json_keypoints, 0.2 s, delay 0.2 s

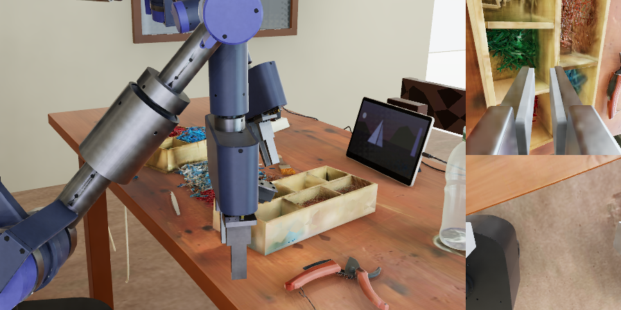R 425 -480 111, 3 1 -100, -2 -100 -1, 90. L 555 -140 123, 25 -37 -89, 45 -77 45, 9. Camera 312 -1129 452, 16 94 -30, 99 -17 1
{"right": {"points": [421.0, -480.3, 230.6, 425.5, -424.8, 111.1, 423.6, -534.3, 110.3]}, "left": {"points": [525.3, -95.2, 229.8, 561.6, -151.3, 129.0, 548.6, -128.7, 116.0]}}

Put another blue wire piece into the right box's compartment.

{"right": {"points": [420.3, -478.1, 229.7, 424.9, -422.5, 110.1, 422.9, -532.0, 109.4]}, "left": {"points": [553.0, 122.1, 189.7, 573.5, 95.7, 73.5, 558.1, 120.5, 68.9]}}
